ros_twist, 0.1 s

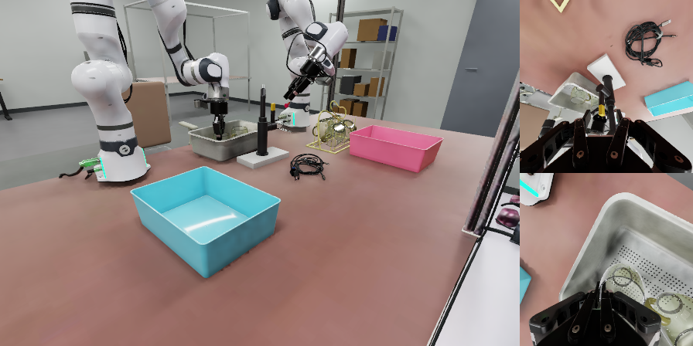R 73 -144 85, 16 -17 -97, -62 75 -24, 7. L 251 100 266, -32 -56 -76, 83 -55 6, 54. Camera 990 -823 429, -64 65 -40, 71 70 1

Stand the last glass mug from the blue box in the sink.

right_twist: {linear: {x: 0.000, y: 0.000, z: 0.000}, angular: {x: 0.00, y: 0.00, z: 0.00}}
right_gripper: {position: 0.000}
left_twist: {linear: {x: -0.017, y: -0.023, z: 0.008}, angular: {x: -0.14, y: 0.08, z: -0.02}}
left_gripper: {position: 0.054}
